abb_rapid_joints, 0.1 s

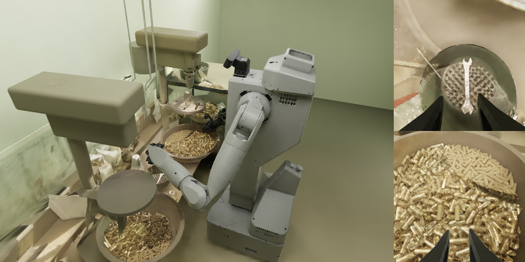R joints 36 -37 6 136 -36 -38 -18, 369 -210 226, 76 21 -62, 26 -97 0, 22. L joints 17 38 -31 -97 -20 31 68, 550 163 157, 18 -43 -89, -98 -15 -13, 38. Camera -145 1185 1240, 31 -76 -56, -93 -38 0
T_ROB_R: MoveAbsJ [36.1,-36.8,6.2,135.9,-35.6,-37.9,-18.1], vmax, fine, tool0;
T_ROB_R: g_MoveTo 21.6;
T_ROB_L: MoveAbsJ [16.6,37.8,-30.9,-97.4,-20.2,30.8,67.6], vmax, fine, tool0;
T_ROB_L: g_MoveTo 37.8;

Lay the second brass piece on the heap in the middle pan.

Stop;
